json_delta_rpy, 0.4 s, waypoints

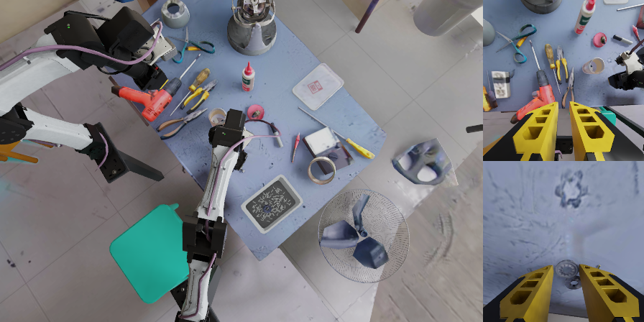R 354 39 12, 0 0 -100, 41 -91 0, 36. L 298 296 233, 37 -3 -93, 11 -99 8, 16. Camera 279 -132 903, 11 16 -98, 83 -56 0

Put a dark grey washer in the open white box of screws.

{"right": {"position": {"x": -0.6, "y": -6.4, "z": -16.0}, "rotation": {"roll": -1.4, "pitch": 1.5, "yaw": -0.5}, "grip": 0.24}, "left": {"position": {"x": 0.1, "y": 0.0, "z": 0.0}, "rotation": {"roll": 0.0, "pitch": 0.1, "yaw": 0.0}, "grip": 0.16}}
